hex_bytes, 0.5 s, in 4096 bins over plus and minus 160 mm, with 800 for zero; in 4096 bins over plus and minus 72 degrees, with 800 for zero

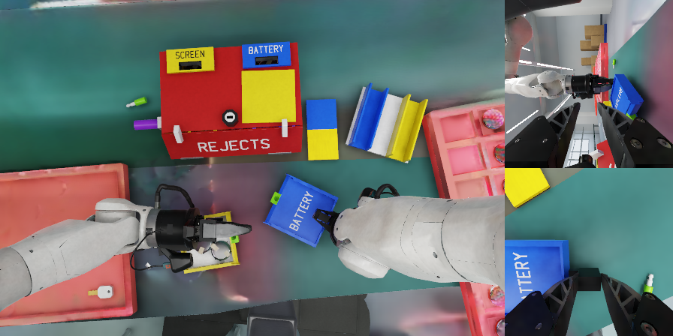R 141 825 -54, -1 100 0, 90 1 -43, 32. L -55 738 -44, 100 0 -1, 0 100 2, 30. Camera 868, -5 99 9, 100 5 0

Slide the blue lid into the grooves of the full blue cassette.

80380286B800800800CA98008008008008008009FE
